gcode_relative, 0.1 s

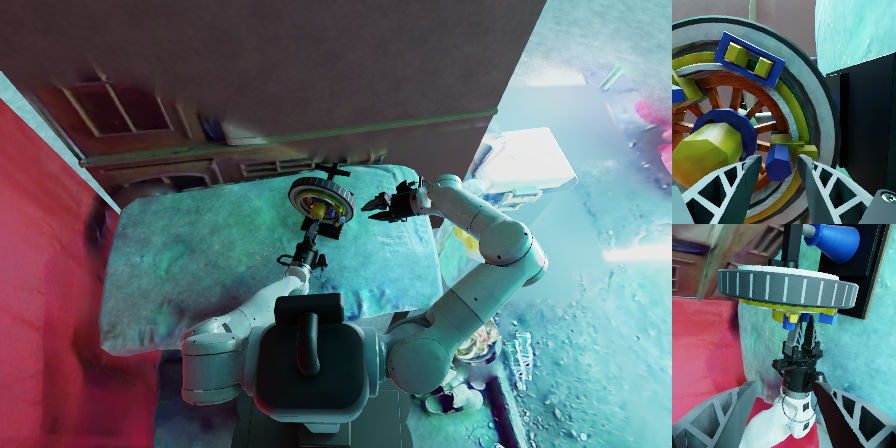R 463 -168 279, 19 81 -56, -9 -55 -83, 45. L 532 -3 104, 94 -34 1, 3 6 -100, 29. Camera -169 -33 1320, 50 -3 -86, -5 -100 0

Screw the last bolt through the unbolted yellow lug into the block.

T1 G91 G1 X0.0 Y0.0 Z0.0 A0.0 B0.0 C0.0 S45.1
T2 G91 G1 X0.0 Y-0.6 Z-0.6 A-6.7 B2.4 C-0.3 S26.8
